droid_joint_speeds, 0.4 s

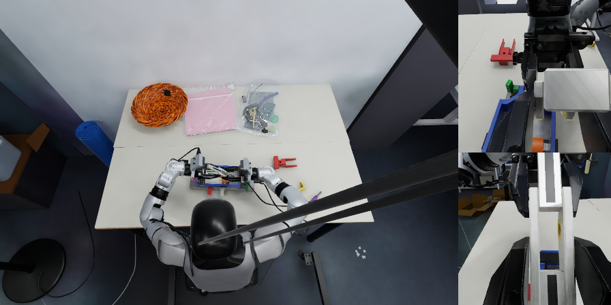R joints -60 -56 69 17 79 -24 63, 294 -19 164, 4 100 2, 100 -4 0, 27. L joints -57 44 -26 5 -44 23 -60, 295 5 185, -3 -97 -24, -100 2 2, 27. Camera -104 -33 1046, 49 -1 -87, -5 -100 -2

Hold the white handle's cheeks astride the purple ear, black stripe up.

[0.00, 0.00, 0.00, -0.02, 0.00, 0.00, -0.01, 0.51, -0.01, -0.01, -0.01, -0.01, 0.01, -0.01, 0.00, 0.84]
